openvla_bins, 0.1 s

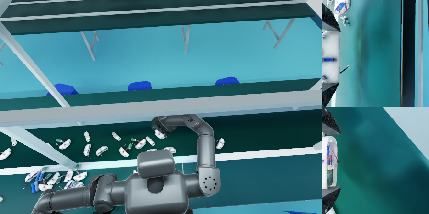R 0 215 1444, 3 53 85, 82 47 -33, 96. L -345 594 1215, -3 -23 97, -100 6 -1, 96. Camera 1388, -2 -54 -84

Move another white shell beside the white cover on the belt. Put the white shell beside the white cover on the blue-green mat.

125 129 130 128 124 120 192 128 128 128 128 128 128 191
